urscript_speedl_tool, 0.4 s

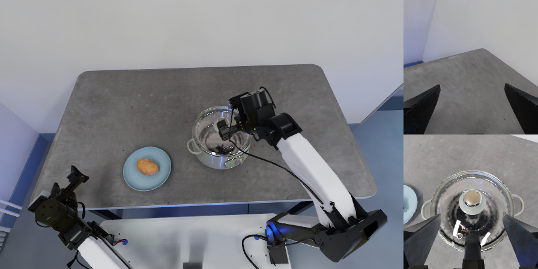R 99 599 414, -29 76 58, 90 1 43, 84. L -480 714 270, -45 22 86, 73 -46 50, 88. Camera 867, -1 85 52, 100 1 0

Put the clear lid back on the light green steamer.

halt
